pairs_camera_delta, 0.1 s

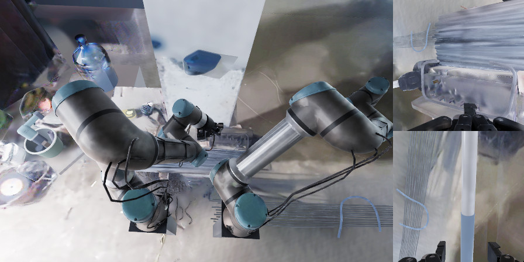R 838 -64 1110, 33 40 86, -20 -86 48, 54. L 110 10 1039, 54 32 77, -84 18 51, 0. Camera 999, 1 -49 -87

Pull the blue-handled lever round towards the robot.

R: position x=+6 y=+2 z=+6 grip=+1 | L: position x=+2 y=+3 z=+6 rotation rx=-0.1 ry=+0.0 rz=-0.1
